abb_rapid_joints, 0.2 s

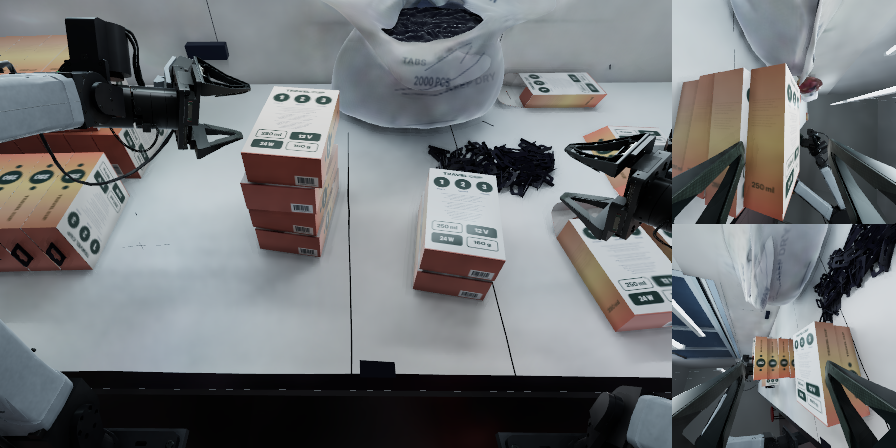R joints -31 66 35 -2 -63 48, 317 -325 205, 78 57 -24, -7 -31 -95, 86. L joints 0 98 73 -13 60 -49, 430 164 235, 40 -87 -30, 1 -32 95, 86. Camera -81 0 550, 66 2 -75, 1 -100 -1
T_ROB_R: MoveAbsJ [-30.9,65.6,35.5,-2.5,-63.2,48.2], vmax, fine, tool0;
T_ROB_R: g_MoveTo 85.6;
T_ROB_L: MoveAbsJ [-0.2,98.1,73.5,-12.5,60.1,-49.2], vmax, fine, tool0;
T_ROB_L: g_MoveTo 85.7;

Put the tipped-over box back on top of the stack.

T_ROB_R: g_MoveTo 86.0;
T_ROB_L: MoveAbsJ [3.9,99.3,88.5,-27.4,63.7,-43.0], vmax, fine, tool0;
T_ROB_L: g_MoveTo 85.9;
